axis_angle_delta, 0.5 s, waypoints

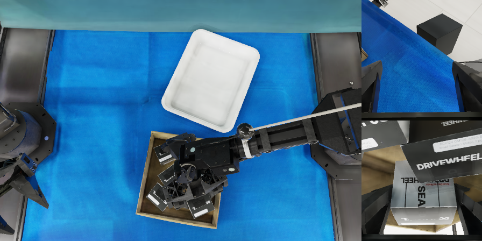R -162 -43 60, -38 -16 -91, 37 -93 1, 59. L -198 297 246, -63 -54 -56, -65 76 -1, 70. Camera -161 6 800, 28 0 -96, 2 -100 1

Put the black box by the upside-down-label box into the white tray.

right position: 4.0 -0.9 9.0; rotation: 0.02 0.01 1.00 7.5; gripper: 5.3
left position: 0.0 0.0 0.0; rotation: -0.66 0.47 -0.59 0.1
